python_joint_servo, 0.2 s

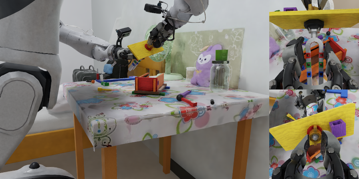R joints 12 -60 -34 -75 -29 -49 -14, 430 -3 220, -17 82 -54, 98 21 0, 23. L joints 70 -51 -47 -85 78 -27 31, 409 70 167, 42 -91 -3, -89 -40 -21, 38. Camera -22 -813 207, 41 89 -20, 91 -42 0
right.servo_j([0.204, -1.041, -0.587, -1.314, -0.499, -0.859, -0.238])
right.gripper.move(0.023)
left.servo_j([1.227, -0.884, -0.824, -1.477, 1.370, -0.470, 0.549])
left.gripper.move(0.038)

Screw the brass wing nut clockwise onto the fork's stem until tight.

right.servo_j([0.337, -1.052, -0.758, -1.441, 0.250, -0.698, 0.248])
right.gripper.move(0.012)
left.servo_j([1.226, -0.887, -0.821, -1.476, 1.373, -0.472, 0.558])
left.gripper.move(0.028)
